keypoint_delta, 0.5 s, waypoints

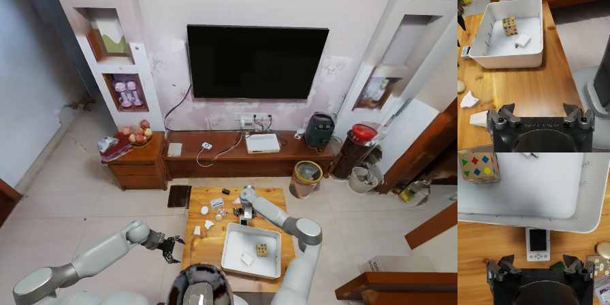R 132 1300 644, 0 99 11, -100 -1 10, 87. L -207 1205 398, 58 81 -1, -15 9 -99, 87. Camera 1394, 2 74 68, 100 -2 0

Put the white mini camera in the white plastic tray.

R498578512507498506497500498 L500500500501499504500500495
